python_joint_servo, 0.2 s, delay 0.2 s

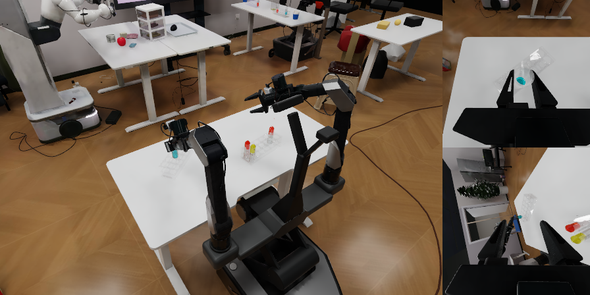R joints 32 94 -74 3 9 81, 365 -82 283, 66 62 -43, -28 -32 -90, 63. L joints -3 99 -56 -10 -1 -3, 434 305 174, 82 -6 -58, -5 -100 3, 29. Camera -539 693 995, 64 -43 -64, -56 -83 0
right.servo_j([0.560, 1.642, -1.297, 0.051, 0.165, 1.419])
right.gripper.move(0.063)
left.servo_j([-0.060, 1.722, -0.972, -0.178, -0.019, -0.044])
left.gripper.move(0.029)

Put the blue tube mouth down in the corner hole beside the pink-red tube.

right.servo_j([0.562, 1.643, -1.297, 0.051, 0.165, 1.419])
right.gripper.move(0.064)
left.servo_j([-0.162, 1.676, -0.977, -0.179, -0.047, -0.362])
left.gripper.move(0.000)
